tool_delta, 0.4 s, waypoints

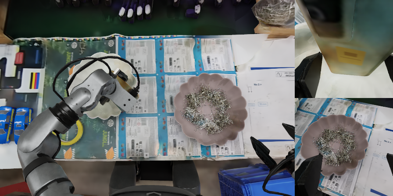R 276 493 14, -33 58 74, 93 5 37, 80. L -121 649 167, 6 98 17, -66 16 -73, 79. Camera 697, -3 98 20, 100 3 0

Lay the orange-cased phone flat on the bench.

R500500500 L499501502492500505501
